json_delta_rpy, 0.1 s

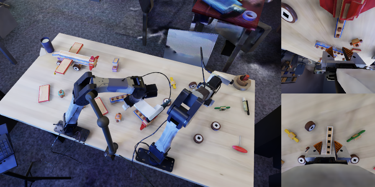R 424 -411 40, 40 -3 -92, -24 -97 -7, 56. L 254 -24 74, 22 26 -94, -86 51 -5, 50. Camera -246 -248 1037, 51 17 -85, 32 -95 0

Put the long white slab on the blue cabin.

{"right": {"position": {"x": -0.2, "y": -0.7, "z": -3.9}, "rotation": {"roll": -0.4, "pitch": 0.0, "yaw": -0.8}}, "left": {"grip": 0.53}}
